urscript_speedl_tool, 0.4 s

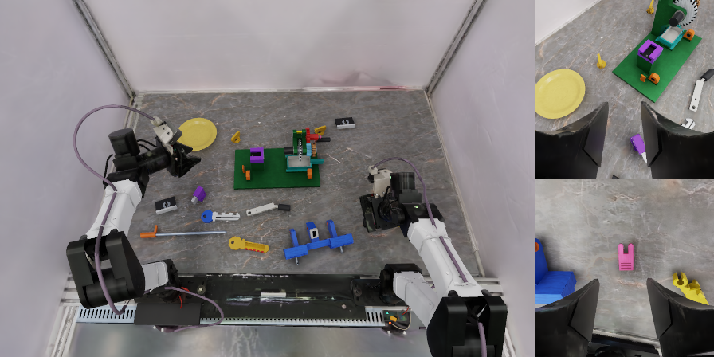R 287 901 351, -14 88 46, 97 3 24, 60. L -239 772 508, 73 30 61, 64 1 -77, 39. Camera 962, -3 88 48, 100 3 0

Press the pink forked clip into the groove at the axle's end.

speedl(in_tool([0.002, 0.001, 0.000, 0.00, 0.01, 0.00]), a=5) # right
rq_move(78) # right
speedl(in_tool([0.000, 0.000, 0.000, 0.00, 0.00, 0.00]), a=5) # left
rq_move(136) # left
